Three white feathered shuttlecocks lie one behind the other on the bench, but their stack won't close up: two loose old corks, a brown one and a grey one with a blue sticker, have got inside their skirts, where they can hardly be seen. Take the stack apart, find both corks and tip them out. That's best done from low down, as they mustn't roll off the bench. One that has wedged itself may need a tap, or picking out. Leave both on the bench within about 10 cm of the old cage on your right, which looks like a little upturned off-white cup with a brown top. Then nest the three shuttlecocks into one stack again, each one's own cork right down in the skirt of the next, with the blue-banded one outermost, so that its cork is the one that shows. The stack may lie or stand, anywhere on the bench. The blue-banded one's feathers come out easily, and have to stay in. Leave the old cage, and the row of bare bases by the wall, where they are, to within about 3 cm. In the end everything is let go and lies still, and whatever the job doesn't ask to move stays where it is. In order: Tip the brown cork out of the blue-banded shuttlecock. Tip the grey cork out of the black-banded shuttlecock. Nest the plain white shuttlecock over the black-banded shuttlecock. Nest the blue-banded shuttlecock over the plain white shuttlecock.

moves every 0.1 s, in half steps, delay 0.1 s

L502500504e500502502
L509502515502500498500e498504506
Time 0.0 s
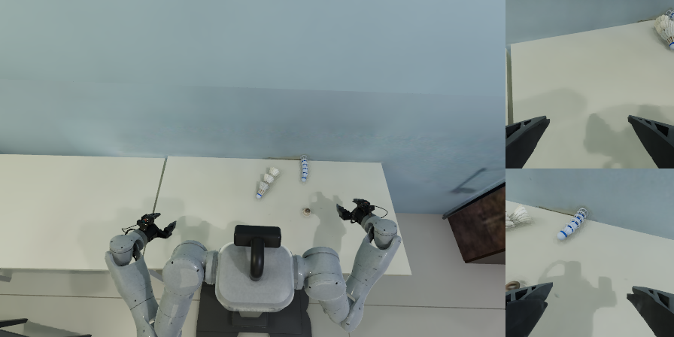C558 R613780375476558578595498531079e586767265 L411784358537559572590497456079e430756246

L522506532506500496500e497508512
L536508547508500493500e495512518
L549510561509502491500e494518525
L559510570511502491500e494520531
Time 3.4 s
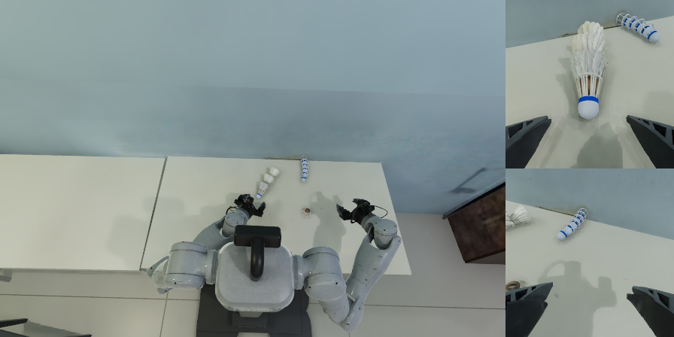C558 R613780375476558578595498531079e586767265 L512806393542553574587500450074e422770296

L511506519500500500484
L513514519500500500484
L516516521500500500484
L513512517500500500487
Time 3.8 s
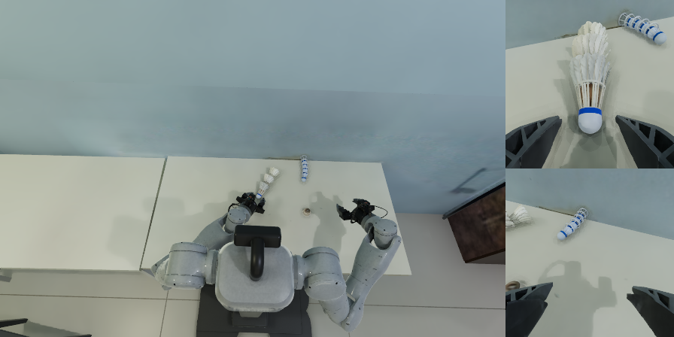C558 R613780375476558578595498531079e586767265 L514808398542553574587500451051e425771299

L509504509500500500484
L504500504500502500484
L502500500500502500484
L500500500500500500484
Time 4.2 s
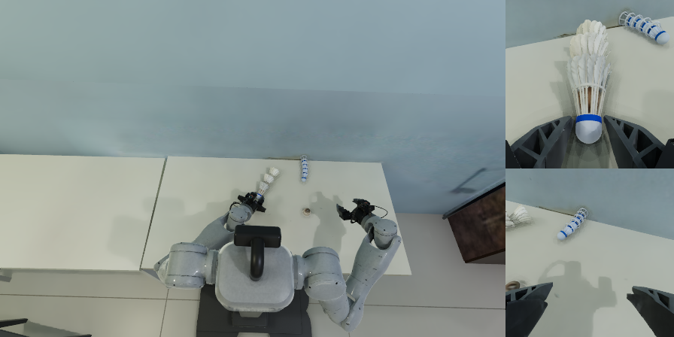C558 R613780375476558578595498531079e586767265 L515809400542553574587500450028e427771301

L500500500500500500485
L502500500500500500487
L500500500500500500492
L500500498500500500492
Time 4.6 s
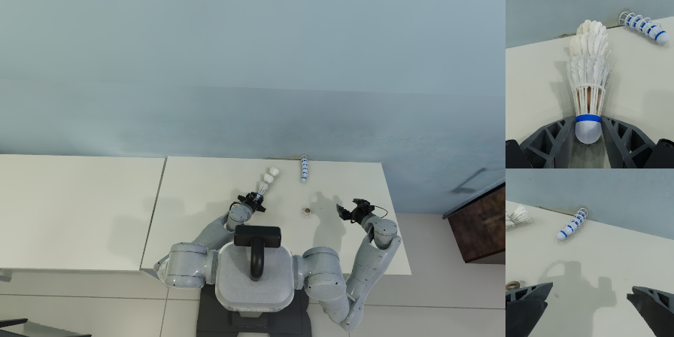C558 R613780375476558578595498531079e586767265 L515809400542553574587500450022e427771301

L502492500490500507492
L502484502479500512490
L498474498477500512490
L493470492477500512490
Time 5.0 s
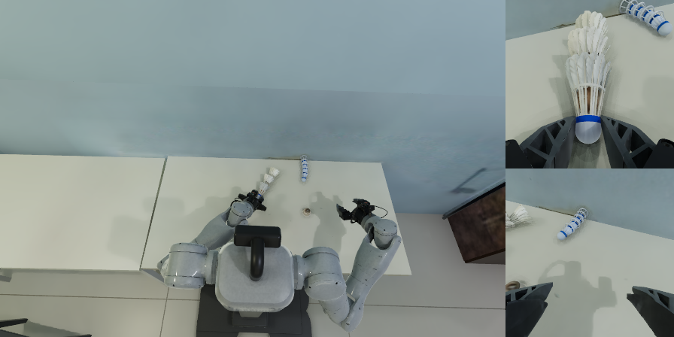C558 R613780375476558578595498531079e586767265 L515808399539563567587500450022e430772303

L496476494484500507490
L495482492e487492515
L489494483e465486509
L487496481
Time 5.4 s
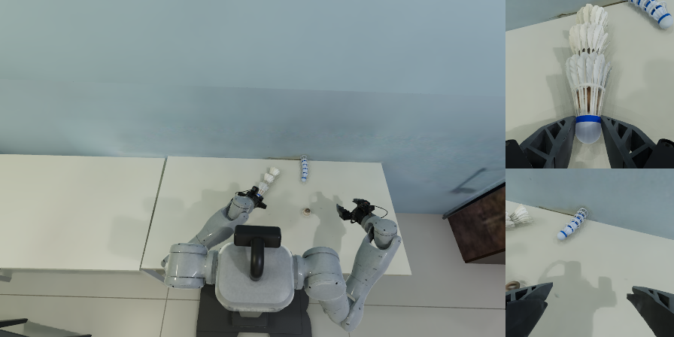C558 R613780375476558578595498531079e586767265 L514805396535571561587499450022e432772306

L493496480
L495500486
L495500488e471484514
L493498488e463480517
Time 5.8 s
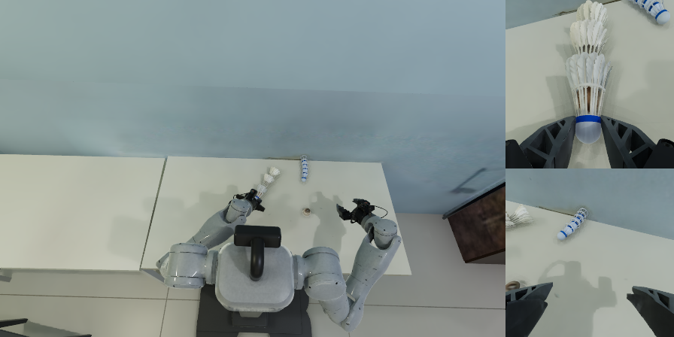C558 R613780375476558578595498531079e586767265 L512805393536571561587499450022e428771305

L491496489504500502490
L495496488
L495500486e476486506
L495500490e473482510
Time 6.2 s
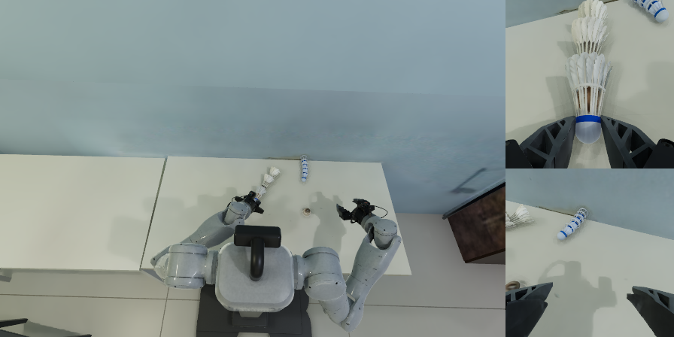C558 R613780375476558578595498531079e586767265 L510805390535570562587500451022e423768306

L495498492504502500490
L497496492
L497498492506500496490
L497498492512500493490
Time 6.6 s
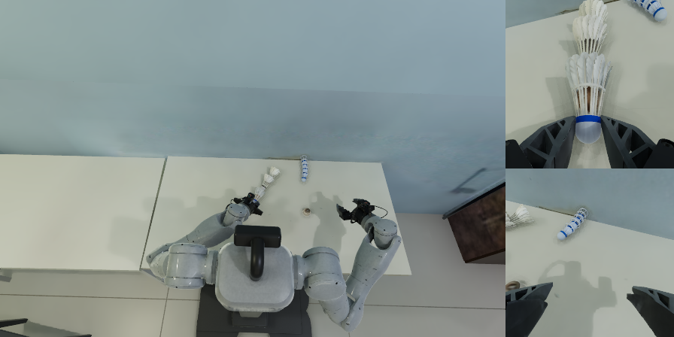C558 R613780375476558578595498531079e586767265 L509804390536567564587500451022e418766306

L497504488512502493490e469482490
L499504488511502491490e471484490
L497502490512500493490
L497500490519500489490
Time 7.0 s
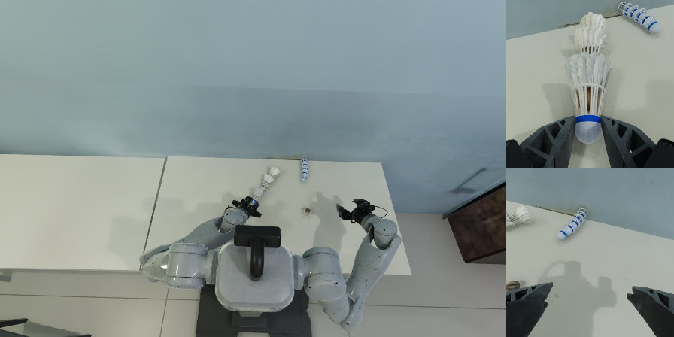C558 R613780375476558578595498531079e586767265 L509804389539560570587500451022e414763304

L499496492529502484490
L497502488529502484490
L499500490529500484490
L497504492515500491490
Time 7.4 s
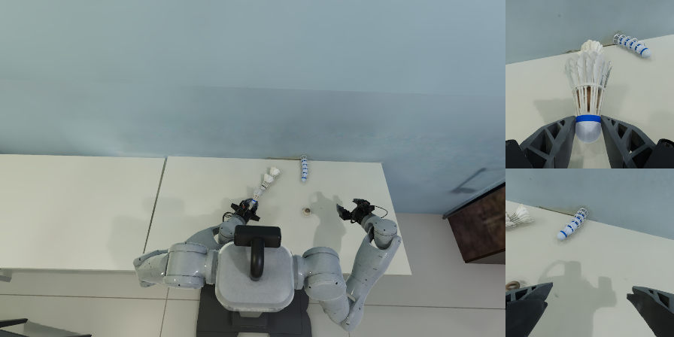C558 R613780375476558578595498531079e586767265 L509801388546538581587500451022e410761300

L497510492
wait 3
L504498502e500500502
L517492507504506500490e506504504
L533484516510514497490e512510505
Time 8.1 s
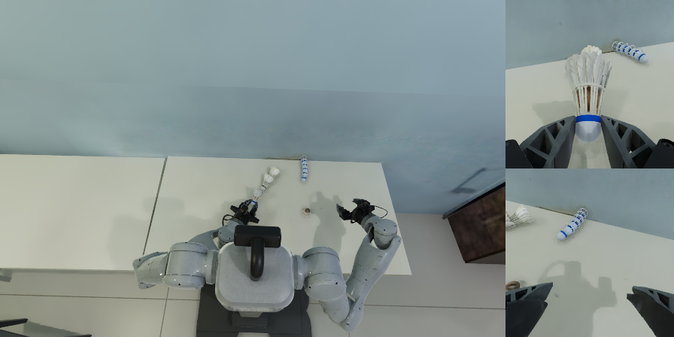C558 R613780375476558578595498531079e586767265 L509802387547533581586500449022e410761298

L542478525514520497490e519514509
L550474528516522497490e523516512
L556472528520526499490e529518516
L562474523520530501490e533520518
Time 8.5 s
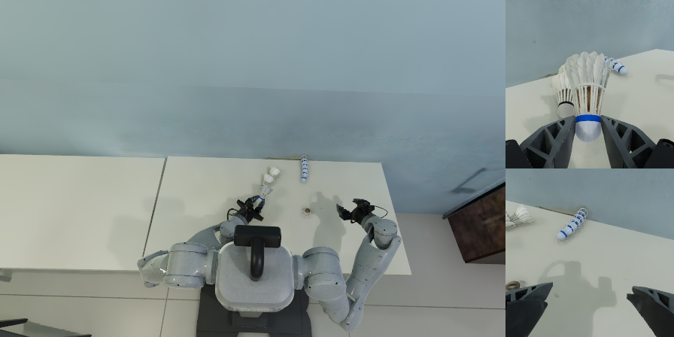C558 R613780375476558578595498531079e586767265 L519797391561524575577505436022e414764300

L560482520518532503490e535520517
L559488514518534505490e540520519
L555500508517534509490e540518521
L548510504513534511490e542516521
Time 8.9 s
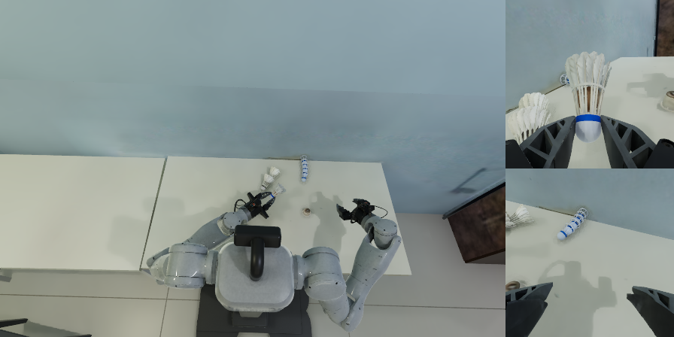C558 R613780375476558578595498531079e586767265 L533795392579517559557517420022e421768304

L542516499511534513490e540514521
L532522498509530513490e538512519
L526526496507528514490e535510517
L520526495503524514490e531508516
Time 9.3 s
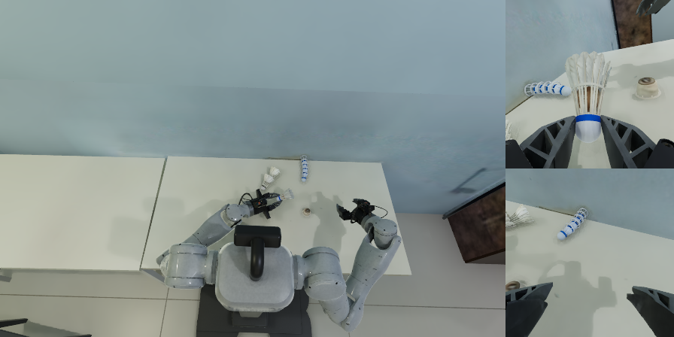C558 R613780375476558578595498531079e586767265 L542799390590522539532528410022e429771307

L512522495503518512490e525506512
L508516495503512508490e519504509
L504510498500508504490e512502505
Le506500504
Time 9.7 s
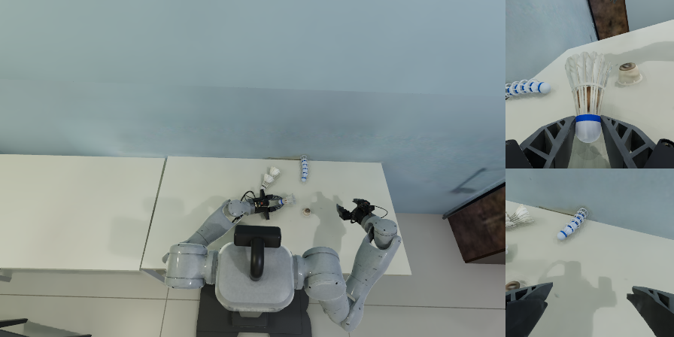C558 R613780375476558578595498531079e586767265 L544804388592529527518531407022e433772310

L500498506
L502498504
L502496502
L502496502
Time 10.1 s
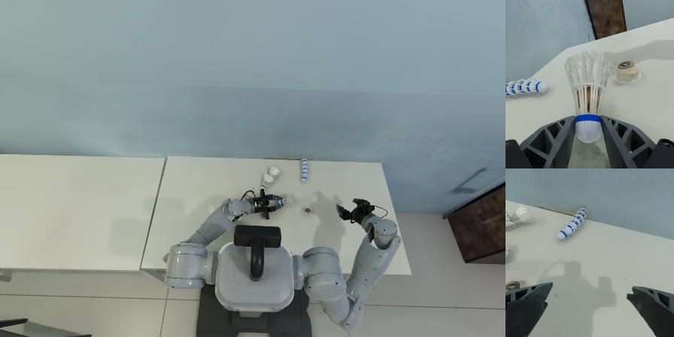C558 R613780375476558578595498531079e586767265 L544804388592529526517531407022e434772310

hold
L500504502509496511490
L498514504518492525490
L500508500520492527490
L500502498520494527490
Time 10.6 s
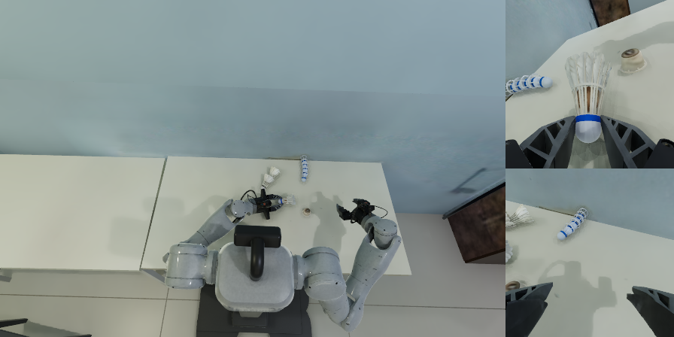C558 R613780375476558578595498531079e586767265 L544806390587537533517541410022e434772310

L502498498522496526490
L504496500522498526490
L506488500522498526490
L506480500522498528490
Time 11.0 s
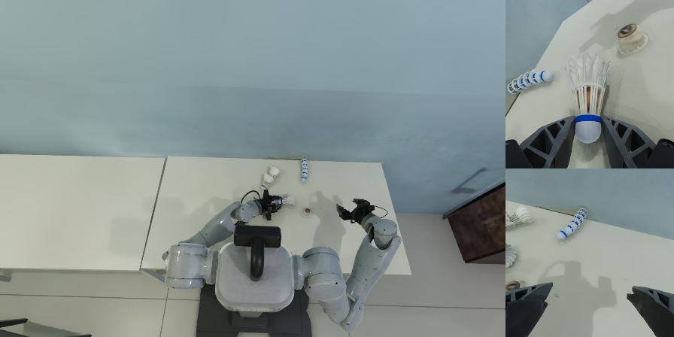C558 R613780375476558578595498531079e586767265 L544806390576548543509558419022e433771311

L510478497522500526490
L512480497522502526490
L514482495522504526490
L516480495524506526490
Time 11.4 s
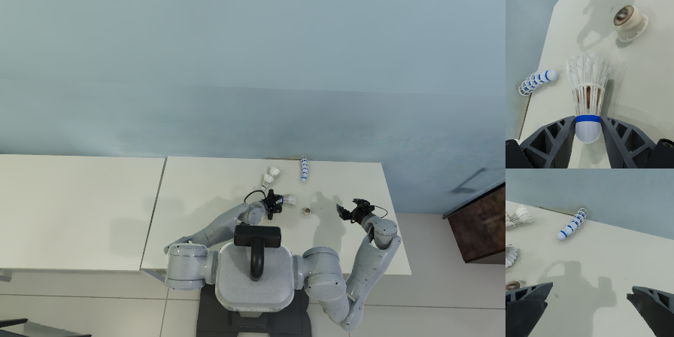C558 R613780375476558578595498531079e586767265 L544803391565556552496571429022e434770316

L514482497522506528490
L516482497522506528490
L518480497522508526490
L518484495520510527490
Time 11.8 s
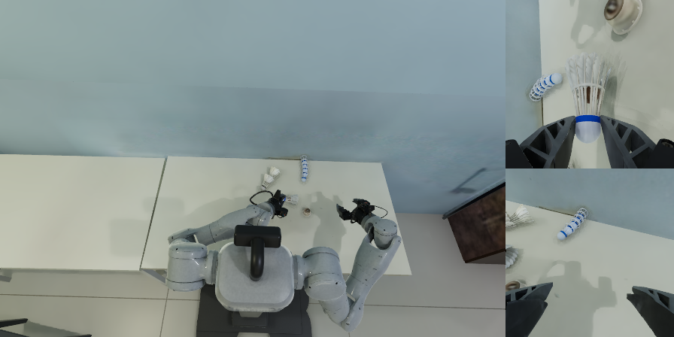C558 R613780375476558578595498531079e586767265 L546800391554559560478579442022e437767324

L516484499520510529490
L516486499520512529490
L516486501520512527490
L516486501520512529490e528484530
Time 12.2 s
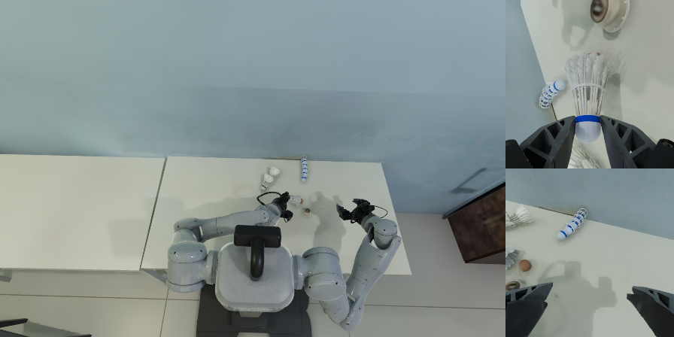C558 R613780375476558578595498531079e586767265 L549797390547560565458579456022e441762334

L516482501520514529490e530484526
L518482499518516527490
L510476501511508515490
L504472500
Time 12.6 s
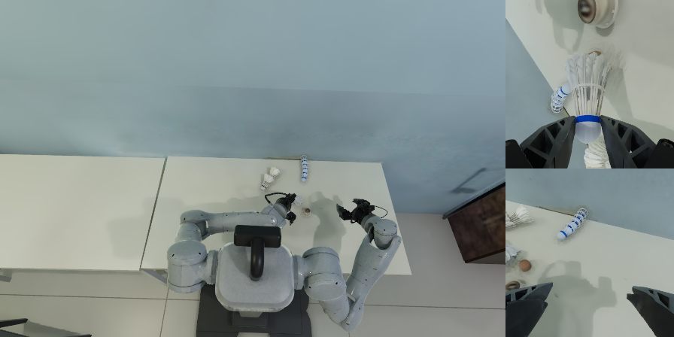C558 R613780375476558578595498531079e586767265 L552793390541560568439574471022e446758340

L502482500
L502480500
L500474500
L502478502e502504496
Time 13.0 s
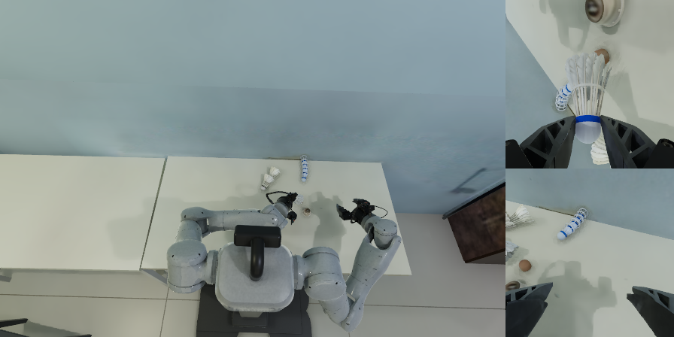C558 R613780375476558578595498531079e586767265 L552789390541560569438574472022e447756342

L502490502e501508492
L500502496
hold
hold
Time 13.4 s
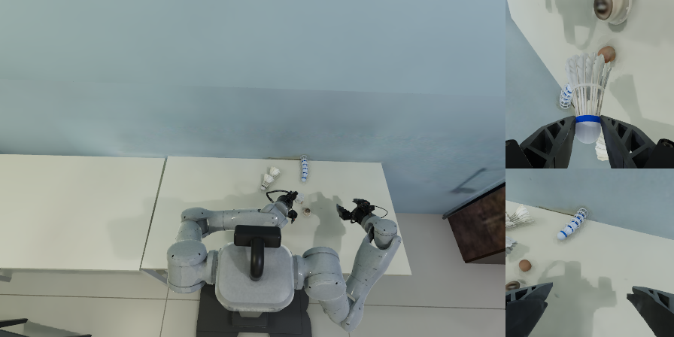C558 R613780375476558578595498531079e586767265 L552787390541560569439574472022e447756342

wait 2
L501498512503510512490
L502496524506518522490
L500492524507512518490
L500494522507510516490
L500496524505514518490
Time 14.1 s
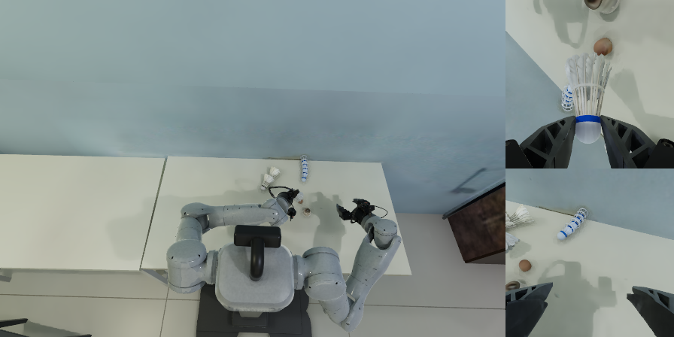C558 R613780375476558578595498531079e586767265 L553787394540562567428567481022e448753345

L498494530505514518490
L498496532507512518490
L498498532507512518490
L498498530507514518490
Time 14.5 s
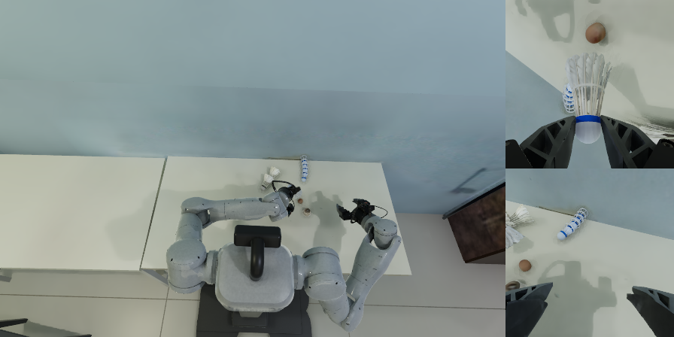C558 R613780375476558578595498531079e586767265 L552786399539565566419557491022e448748349

L500496522505508512490
L500498522505508512490
L500502524505512516490
L496502532505512518490
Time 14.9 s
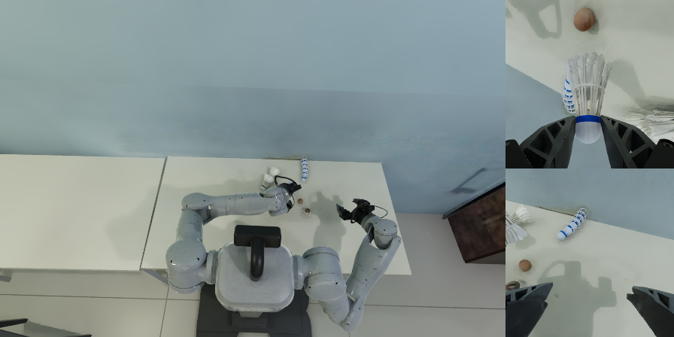C558 R613780375476558578595498531079e586767265 L552786404537566565413549500022e449744351

L500500522505510512490
L500498524505510512490
L500502526505512518490
L500500532507514518490
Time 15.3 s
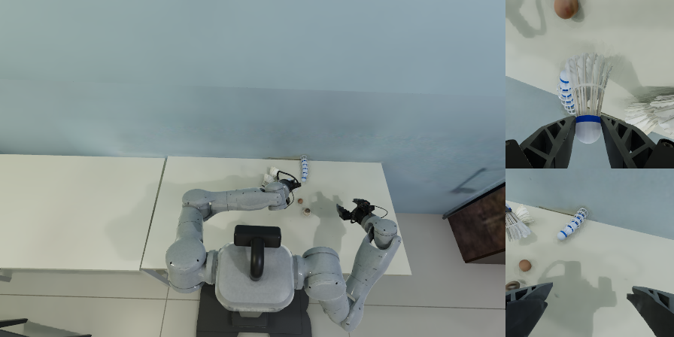C558 R613780375476558578595498531079e586767265 L552787409535568564408539509022e450741354

L501500520505508510490
L497506520505508512490
L502510522505514520490
L500508528505514520490
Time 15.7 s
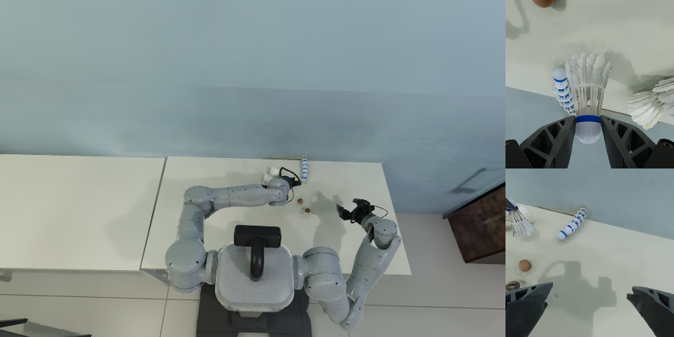C558 R613780375476558578595498531079e586767265 L552788413533569564406528518022e452737355

L504510526507514518490
L502516524507516520490
L503516518505514520490
L505518514508514521490
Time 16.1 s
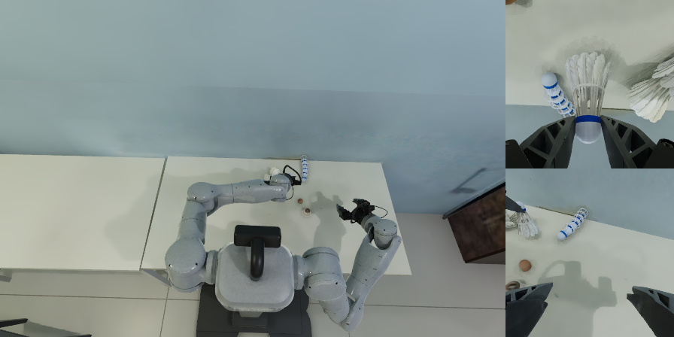C558 R613780375476558578595498531079e586767265 L552790417530571563406514530022e456734357

L511520507510518521490
L508518503507514518490
L502514504503504508490
L502514502
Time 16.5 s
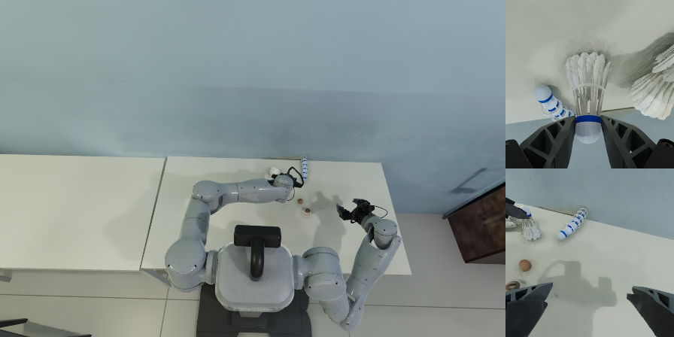C558 R613780375476558578595498531079e586767265 L554794419527572564408500539022e460732358

L500510502500500500530
L500506500500500500530
L500502500500500500520
hold
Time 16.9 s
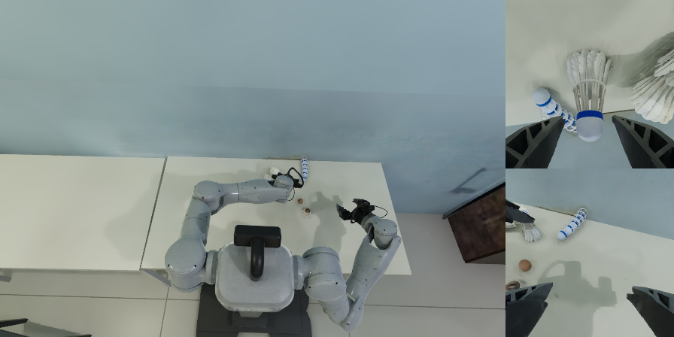C558 R613780375476558578595498531079e586767265 L554795419527572564408500539049e461732358

hold
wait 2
L497492492
L495482484
L493476482
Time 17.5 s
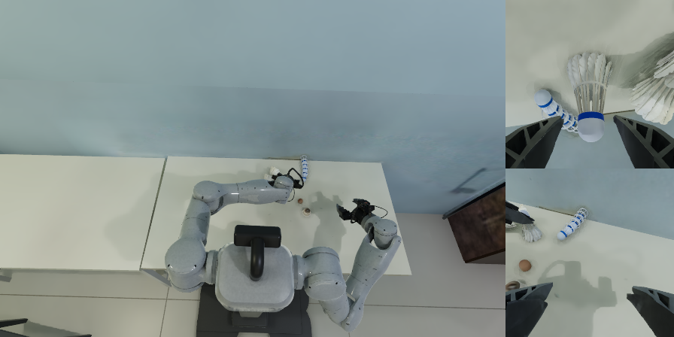C558 R613780375476558578595498531079e586767265 L554795418527572564408499539050e460732358

L493474484
L491476485
L491476483
L493480488
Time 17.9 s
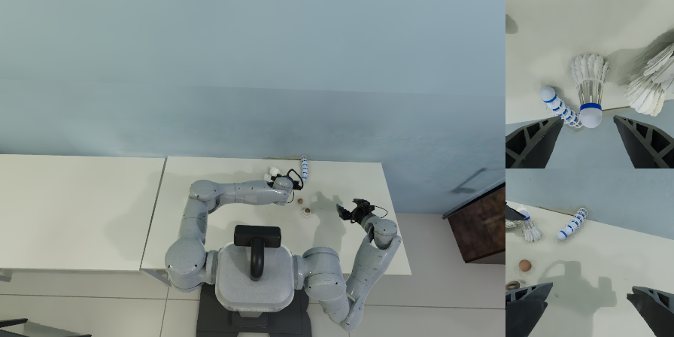C558 R613780375476558578595498531079e586767265 L552791414527572564408499539050e457731358

L498488496
L498496502
hold
hold
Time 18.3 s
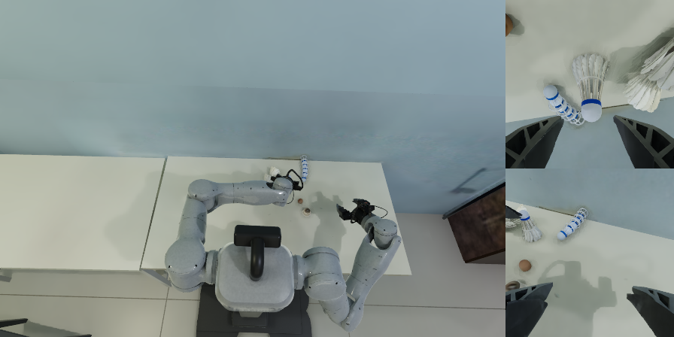C558 R613780375476558578595498531079e586767265 L552789413527572564408500540050e456731358

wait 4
L500502496498500498500e498500500
L505510488492502495500e496502498
L514518473485502489500e494508496
L521528456477502486500e492512495
L528534442470502480500e487516493
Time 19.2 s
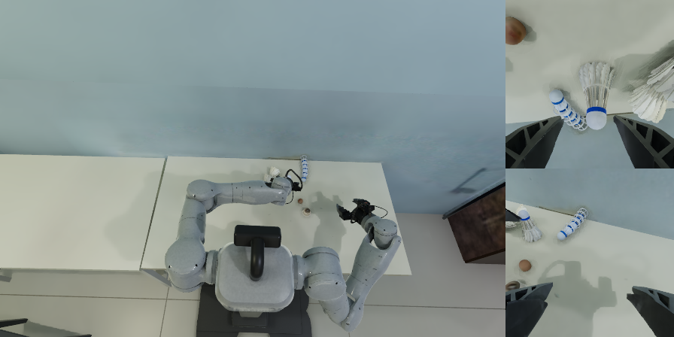C558 R613780375476558578595498531079e586767265 L553792409531575558408508539050e454732358

L531532434466500472500e483520491
L536528421460500469500e479522490
L540520415455498465500e477524488
L546506414451496460500e477526486
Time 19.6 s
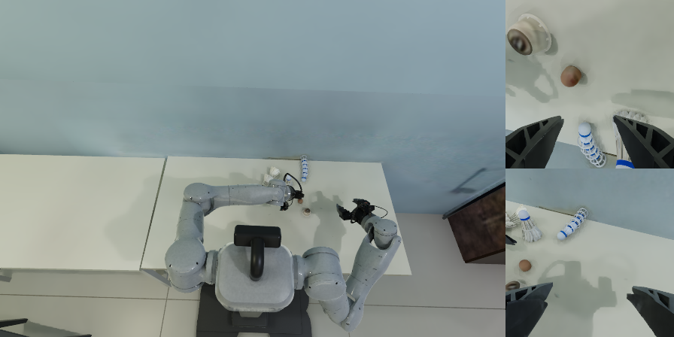C558 R613780375476558578595498531079e586767265 L560798394548580536413537533050e451735356

L546492416449492456500e473528484
L545476424448486454500e473530482
L541460433446484452500e470530478
L536448449446480450500e468530476
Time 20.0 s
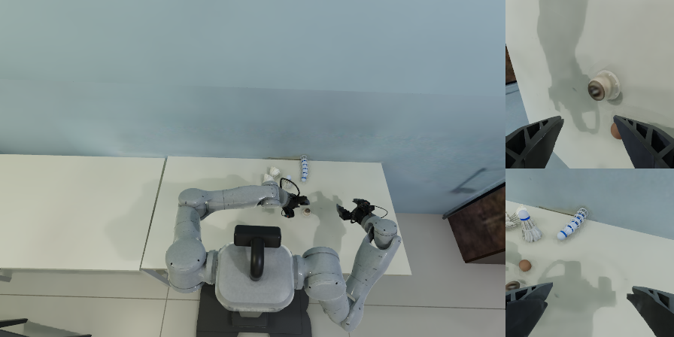C558 R613780375476558578595498531079e586767265 L570794378572569511430572505050e446741353

L528438470446472450500e468530474
L517434489446468450500e466530472
L505434510446464452500e466528470
L488444533449460456500e466526470
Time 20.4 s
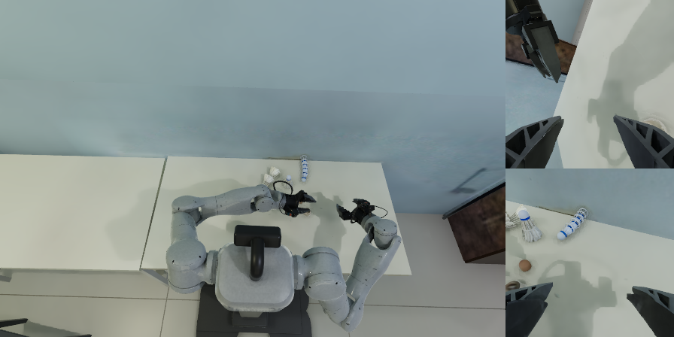C558 R613780375476558578595498531079e586767265 L575780373591540507465585460050e439746348

L474452550449456458500e466524468
L458468561449452464500e465524466
L445484568451450468500e467522466
L435502569454450471500e467520466
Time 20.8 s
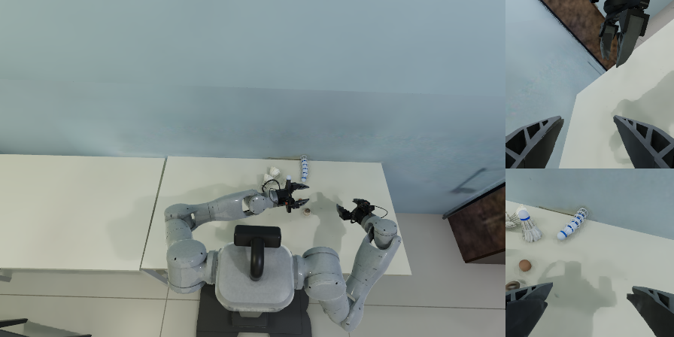C558 R613780375476558578595498531079e586767265 L568771386594518529510566425050e432751342

L423522568454450479500e469518466
L416536560455452483500e469516466
L412546553457454487500e471512466
L411558541461456493500e474510468
